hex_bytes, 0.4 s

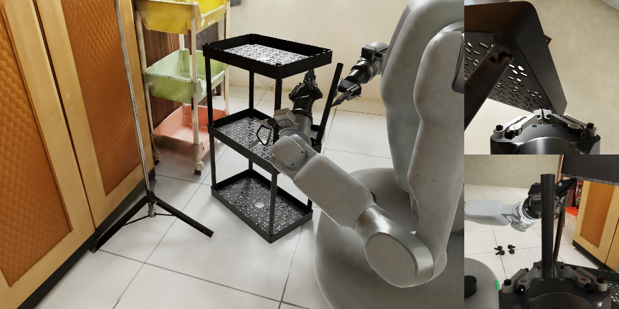R 292 492 1073, -67 26 -69, -74 -12 66, 18. L 221 368 1043, 29 -45 84, 75 -44 -50, 0. Camera 952, -1 53 85, 100 2 0

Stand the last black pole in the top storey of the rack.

7E287D86E83C7678E2FFF801802803800800800FFF
